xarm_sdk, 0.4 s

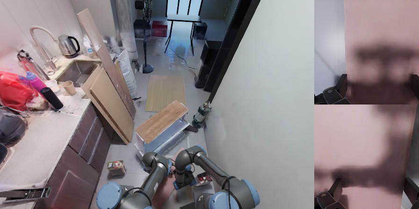R 324 -199 37, -9 20 -98, -61 -78 -11, 88. L 380 -89 38, 9 -22 -97, -61 -78 12, 88. Camera -65 62 1732, 66 3 -75, 8 -100 3
right.set_servo_cartesian([324.5, -199.0, 36.7, -173.8, 11.2, -37.0])
right.set_gripper_position(850)
left.set_servo_cartesian([379.9, -88.9, 38.0, 173.0, -11.9, -36.4])
left.set_gripper_position(850)

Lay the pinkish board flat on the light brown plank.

right.set_servo_cartesian([341.7, -207.5, 105.8, -172.8, 11.0, -36.7])
left.set_servo_cartesian([389.5, -107.8, 106.2, 172.7, -12.2, -36.5])
left.set_gripper_position(848)
